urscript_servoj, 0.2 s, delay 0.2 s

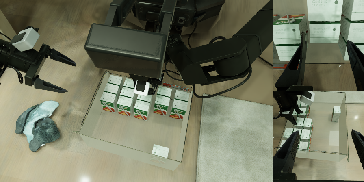R joints -11 69 -53 16 75 -108, 288 -205 322, -3 91 -41, 100 3 0, 80. L joints -59 129 -59 -56 57 -8, 162 -11 123, 17 -1 -99, -6 -100 0, 58. Camera 556 42 768, -50 -11 -86, -21 98 0
servoj([-0.1861, 1.2121, -0.9216, 0.2875, 1.3131, -1.8824]) # right
rq_move(54) # right
servoj([-1.0347, 2.2483, -1.0378, -0.9824, 0.9990, -0.1472]) # left
rq_move(108) # left

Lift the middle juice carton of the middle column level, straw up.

servoj([-0.9761, 2.3009, -1.1203, -0.9688, 0.9500, -0.1248]) # left
